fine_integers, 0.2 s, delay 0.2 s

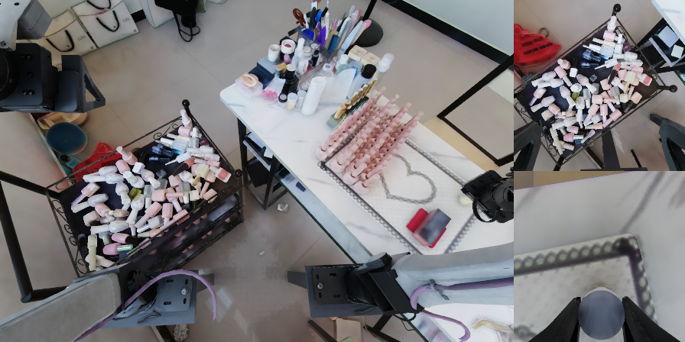R 188 -582 157, 27 -48 -84, -88 -47 -1, 30. L 274 272 416, 44 -1 -90, -1 -100 1, 90. Camera 41 5 665, 41 -4 -91, -4 -100 3
18793,-58170,15675,23723,-14217,7176,3028,27425,27186,41558,30483,-86,7006,8960

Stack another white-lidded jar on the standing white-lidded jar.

18869,-58240,16147,23704,-14214,7176,5162,27424,27184,41573,30481,-88,7014,8960
